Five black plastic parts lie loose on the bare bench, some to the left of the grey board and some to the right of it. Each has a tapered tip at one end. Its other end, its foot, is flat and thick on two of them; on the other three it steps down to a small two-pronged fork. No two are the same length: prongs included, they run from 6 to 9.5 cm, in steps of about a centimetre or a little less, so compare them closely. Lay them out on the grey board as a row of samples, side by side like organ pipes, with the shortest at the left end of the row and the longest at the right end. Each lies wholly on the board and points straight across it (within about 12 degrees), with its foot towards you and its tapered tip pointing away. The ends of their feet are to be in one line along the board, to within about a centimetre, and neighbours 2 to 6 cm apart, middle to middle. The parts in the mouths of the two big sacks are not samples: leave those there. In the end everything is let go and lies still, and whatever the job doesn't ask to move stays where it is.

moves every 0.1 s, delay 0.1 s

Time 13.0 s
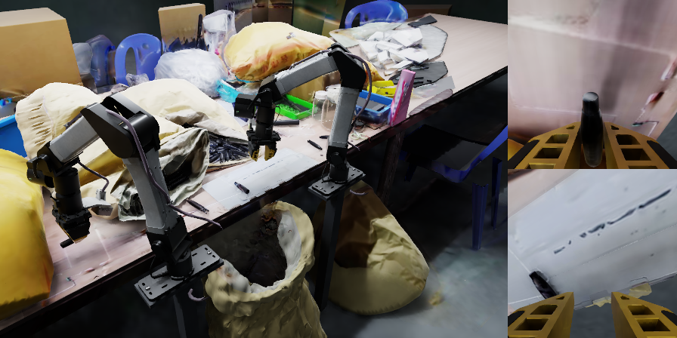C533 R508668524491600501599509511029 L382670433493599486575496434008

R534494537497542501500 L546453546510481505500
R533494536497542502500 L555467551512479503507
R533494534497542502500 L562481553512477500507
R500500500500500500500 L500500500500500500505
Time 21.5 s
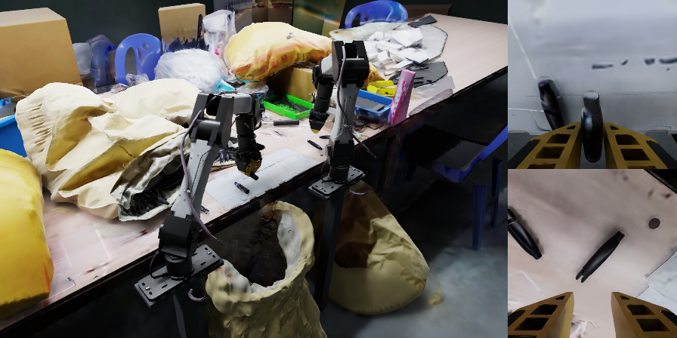C533 R562672580492600503464500407029 L496678512510599486577501563015

L508501496
L508500497
L508501497
L508501498
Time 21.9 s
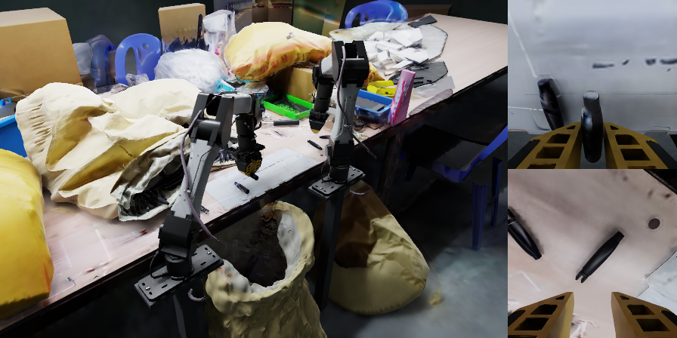C533 R562672580492600503464500407029 L496678511510598486576501564015

L506500499
L504499500
L502498502
L500498502
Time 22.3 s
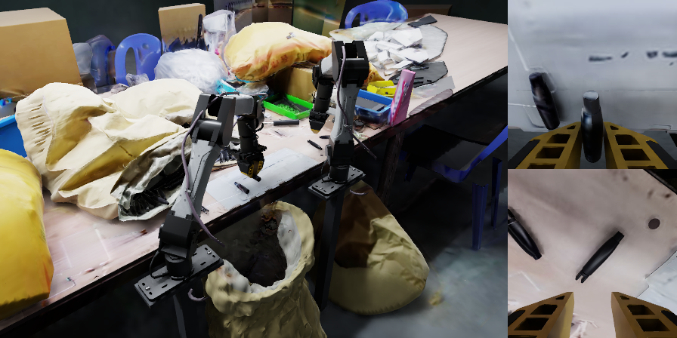C533 R562672580492600503464500407029 L498678511511598485576502565015

L500498502
L500498502
L500498502
hold
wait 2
